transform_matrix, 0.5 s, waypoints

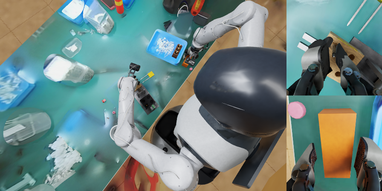R 269 -431 38, -6 24 -97, 98 19 -1, 61. L 472 -33 67, 15 -40 -90, -94 -35 1, 4. Camera 215 203 1179, 12 -16 -98, -77 -63 1
right matrix: -0.178 0.982 -0.055 0.269 0.952 0.186 0.243 -0.431 0.249 -0.009 -0.968 0.038; gripper: 0.061
left matrix: 0.321 -0.936 0.145 0.472 -0.845 -0.353 -0.402 -0.033 0.428 0.007 -0.904 0.067; gripper: 0.004

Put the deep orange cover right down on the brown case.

right matrix: -0.179 0.983 -0.050 0.270 0.950 0.185 0.252 -0.430 0.257 -0.002 -0.967 0.038; gripper: 0.031
left matrix: 0.322 -0.936 0.145 0.472 -0.845 -0.353 -0.402 -0.033 0.427 0.007 -0.904 0.065; gripper: 0.000
